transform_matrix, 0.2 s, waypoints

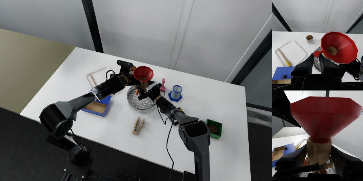R 450 108 180, 56 83 1, 83 -56 0, 64. L 414 172 250, 75 2 -66, 2 -100 -1, 17. Camera -109 -50 928, 55 19 -82, 33 -95 -1
right matrix: -0.003 0.830 0.558 0.450 -0.012 -0.558 0.830 0.108 1.000 -0.005 0.012 0.180; gripper: 0.064
left matrix: 0.663 0.016 0.748 0.414 0.007 -1.000 0.016 0.172 0.748 -0.006 -0.664 0.250; gripper: 0.017

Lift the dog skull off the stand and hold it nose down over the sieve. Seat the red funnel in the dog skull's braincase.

right matrix: -0.003 0.827 0.563 0.452 -0.014 -0.563 0.827 0.106 1.000 -0.005 0.013 0.178; gripper: 0.052
left matrix: 0.656 0.023 0.754 0.415 0.016 -1.000 0.017 0.171 0.754 0.001 -0.656 0.264; gripper: 0.003
